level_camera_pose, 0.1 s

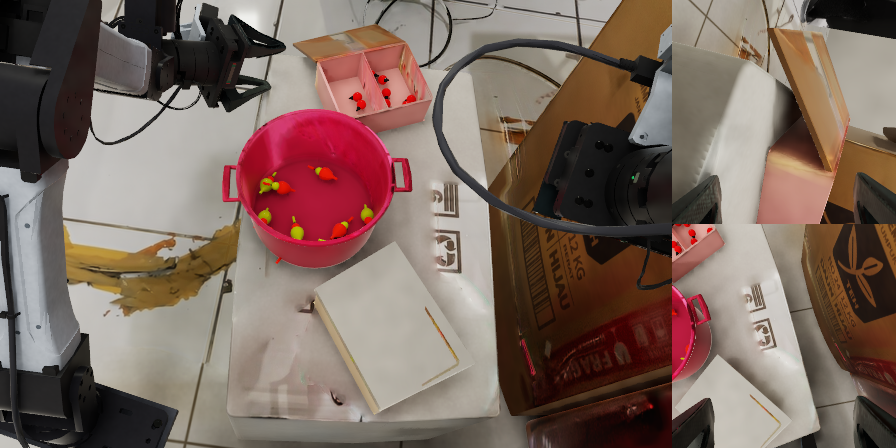R 246 395 217, 12 88 47, 95 3 -30, 70. L -31 673 547, 85 40 35, 30 -91 30, 65. Camera 1049, 9 91 41, 100 -10 0
R561599304512588547595503470070 L492668387585540535530409530065

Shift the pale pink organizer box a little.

R561599304512588547596503471071 L492668386585540535530410530065
